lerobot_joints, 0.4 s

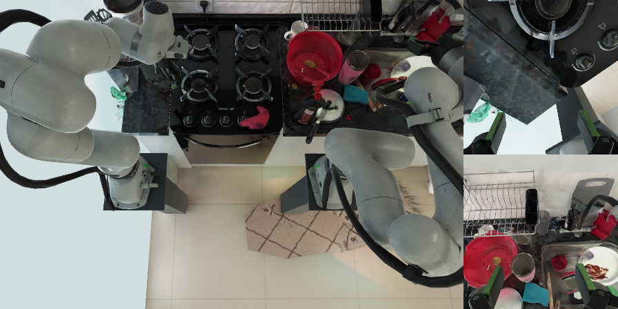R joints -7 -70 -42 -173 -11 158 -32, 352 -612 439, 84 0 -55, 0 -100 -1, 90. L joints -6 -11 -20 -152 -1 132 23, 341 259 192, -13 11 -99, -70 -71 1, 91. Camera -249 9 1227, 27 -1 -96, 0 -100 1
{"right_j1.pos": -6.9, "right_j2.pos": -69.7, "right_j3.pos": -41.8, "right_j4.pos": -172.6, "right_j5.pos": -11.0, "right_j6.pos": 158.3, "right_j7.pos": -31.6, "right_grip.pos": 99, "left_j1.pos": -6.0, "left_j2.pos": -10.6, "left_j3.pos": -19.5, "left_j4.pos": -151.5, "left_j5.pos": -0.8, "left_j6.pos": 132.2, "left_j7.pos": 22.7, "left_grip.pos": 100}

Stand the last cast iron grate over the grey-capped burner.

{"done": true}
